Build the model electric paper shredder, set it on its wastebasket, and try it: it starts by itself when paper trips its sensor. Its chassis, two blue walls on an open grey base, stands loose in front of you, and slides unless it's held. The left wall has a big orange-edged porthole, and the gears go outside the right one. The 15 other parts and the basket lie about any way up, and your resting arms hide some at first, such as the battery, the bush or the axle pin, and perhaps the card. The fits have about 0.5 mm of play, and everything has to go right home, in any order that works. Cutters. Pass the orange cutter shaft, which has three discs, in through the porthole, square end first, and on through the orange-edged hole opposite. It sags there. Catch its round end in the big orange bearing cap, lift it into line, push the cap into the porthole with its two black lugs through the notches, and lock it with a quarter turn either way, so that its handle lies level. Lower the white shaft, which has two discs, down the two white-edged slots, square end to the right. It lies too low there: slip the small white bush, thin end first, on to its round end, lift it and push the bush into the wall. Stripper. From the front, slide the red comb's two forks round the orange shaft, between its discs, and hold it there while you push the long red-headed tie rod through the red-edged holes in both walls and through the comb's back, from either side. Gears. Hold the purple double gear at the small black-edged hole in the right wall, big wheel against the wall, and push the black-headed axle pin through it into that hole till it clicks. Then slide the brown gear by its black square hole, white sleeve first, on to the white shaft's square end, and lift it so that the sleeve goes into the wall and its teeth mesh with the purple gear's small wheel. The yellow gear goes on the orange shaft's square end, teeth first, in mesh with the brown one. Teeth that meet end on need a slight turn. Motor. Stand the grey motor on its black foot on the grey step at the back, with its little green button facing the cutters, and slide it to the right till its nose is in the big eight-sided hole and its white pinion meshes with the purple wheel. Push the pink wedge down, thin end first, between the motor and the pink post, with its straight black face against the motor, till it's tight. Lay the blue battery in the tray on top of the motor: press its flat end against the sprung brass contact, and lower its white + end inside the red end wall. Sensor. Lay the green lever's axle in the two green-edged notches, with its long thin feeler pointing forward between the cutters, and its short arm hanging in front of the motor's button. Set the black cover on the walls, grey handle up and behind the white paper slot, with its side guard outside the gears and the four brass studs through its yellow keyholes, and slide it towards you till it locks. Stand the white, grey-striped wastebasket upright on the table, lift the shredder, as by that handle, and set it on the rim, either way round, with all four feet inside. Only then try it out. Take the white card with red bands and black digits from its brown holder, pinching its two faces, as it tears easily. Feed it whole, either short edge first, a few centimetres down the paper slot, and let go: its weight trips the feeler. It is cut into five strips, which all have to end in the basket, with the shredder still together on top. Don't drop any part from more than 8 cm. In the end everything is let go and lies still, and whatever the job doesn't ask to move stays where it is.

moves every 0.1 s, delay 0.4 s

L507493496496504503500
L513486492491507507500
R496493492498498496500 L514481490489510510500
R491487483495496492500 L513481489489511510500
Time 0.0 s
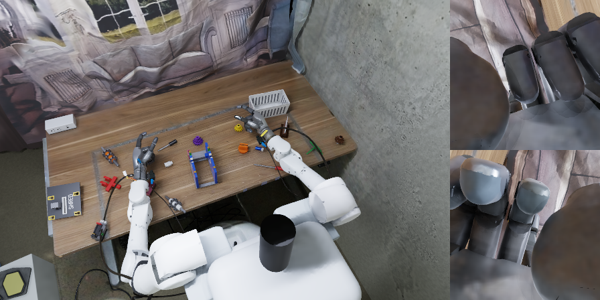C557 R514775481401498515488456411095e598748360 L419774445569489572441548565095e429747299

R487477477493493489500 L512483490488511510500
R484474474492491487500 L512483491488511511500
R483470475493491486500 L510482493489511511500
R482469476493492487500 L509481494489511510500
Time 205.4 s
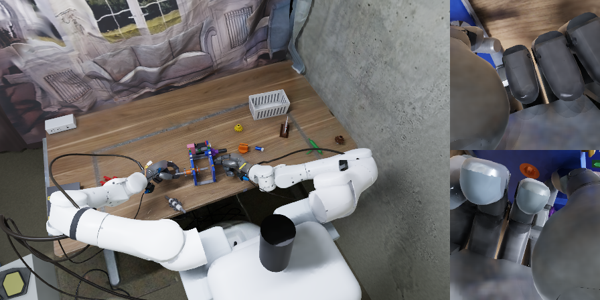C557 R487786423402521497485421441000e616720380 L447793411566574493464540584011e398682321

L507500501
L507500501
L506500502
L506500502
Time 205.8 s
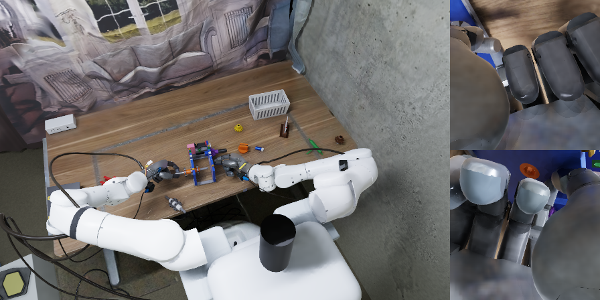C557 R487786423402521497485421441000e616720380 L447793411566575492464540584011e398681322

L506501502
L504500501
L502500500
hold
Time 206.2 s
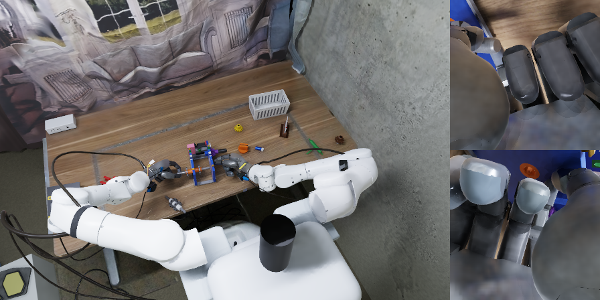C557 R487786423402521497485421441000e616720380 L449794412566575492464540584011e399681323

hold
L501500500
L502500500500501499492
L504500501
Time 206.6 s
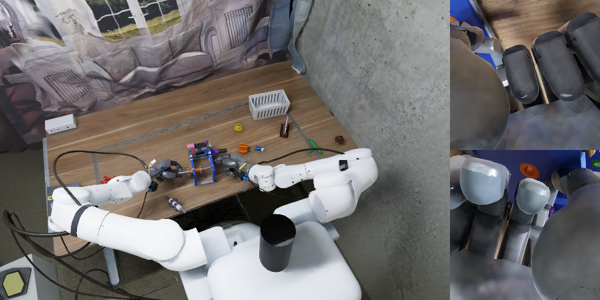C557 R487786423402521497485421441000e616720380 L450794412566575492464540584011e399682323

L505501502
L507500502
L508500501
L508500501
L508500501
L508500502
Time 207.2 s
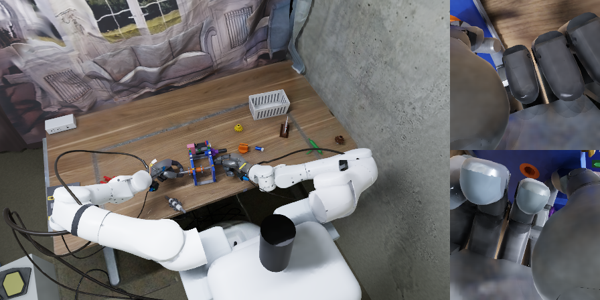C557 R487786423402521497485421441000e616720380 L452794413567574492465541585011e399682324

L508500502
L507500501
L507500501
L508500501
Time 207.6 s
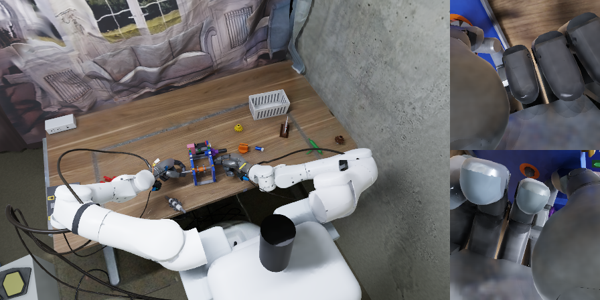C557 R487786423402521497485421441000e616720380 L455794413567574492465541585011e400682325

L508500502
L508499502
L508500502
L505500501
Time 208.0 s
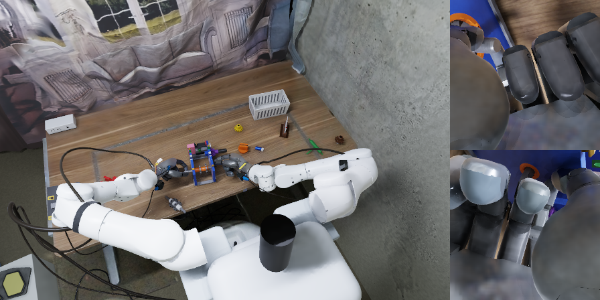C557 R487786423402521497485421441000e616720380 L457794414567574492465541585011e400682327

L502500500
hold
hold
L501500500500500500526
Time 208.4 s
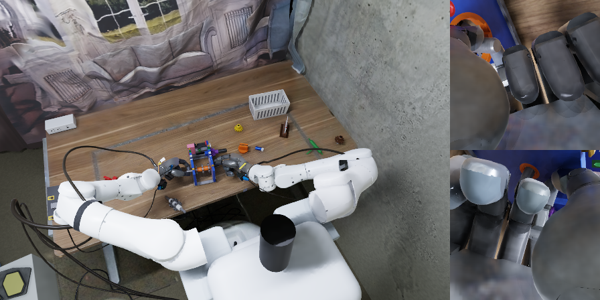C557 R487786423402521497485421441000e616720380 L460794415567574492465541585011e401682328

L501500500500500500526
L501500500500500500518
hold
L501502499
L501504499
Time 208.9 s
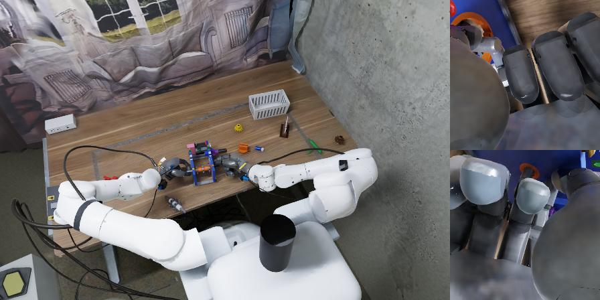C557 R487786423402521497485421441000e616720380 L460794415567574492465540585030e401682328

L496502499
L491500498
L491499498
L488500499
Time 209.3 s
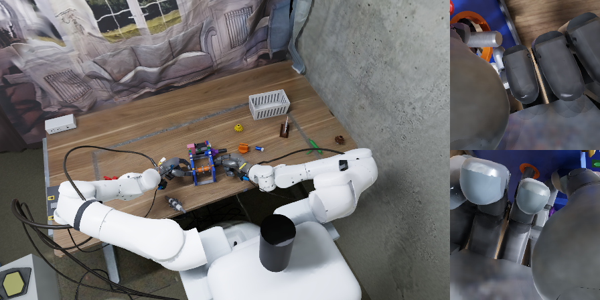C557 R487786423402521497485421441000e616720380 L460794415567574492465540585031e401682328

L488500499
L487500499
L487500499
L487500499
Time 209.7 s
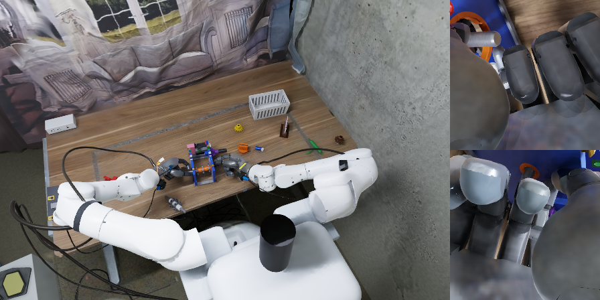C557 R487786423402521497485421441000e616720380 L458793414567573492466541585031e400682327

L487500499
L489501499
L492502500
L494502500
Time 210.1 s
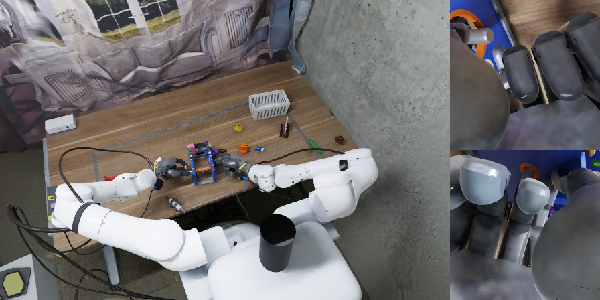C557 R487786423402521497485421441000e616720380 L456793414567573492466541585031e400682326

L495502499
L496502499
L496502499
L496502500
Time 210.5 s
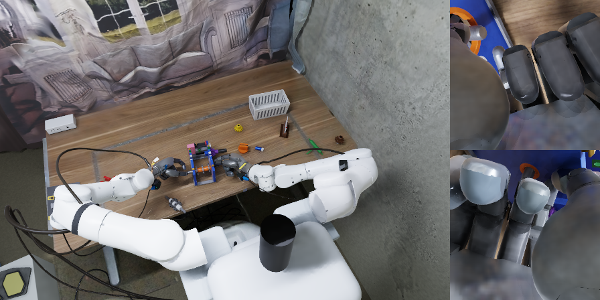C557 R487786423402521497485421441000e616720380 L454792414567574492466540585031e400681325

L497501500
hold
hold
hold
hold
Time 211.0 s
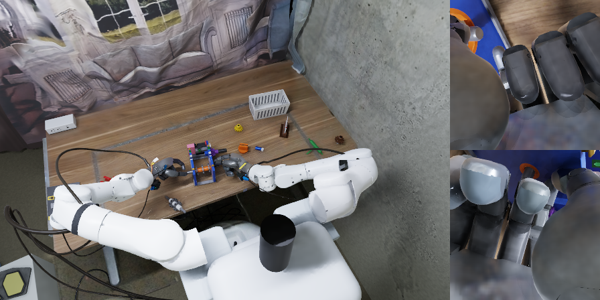C557 R487786423402521497485421441000e616720380 L453793414567574492465540585031e399681325

R511499503 L491493502503505498507
R522498506 L482486504506511496507
R529489510 L474483508508512497500
R528479511 L476484508508511498500
R521474511 L482487506507509498500
R521473512 L487489506507509499500
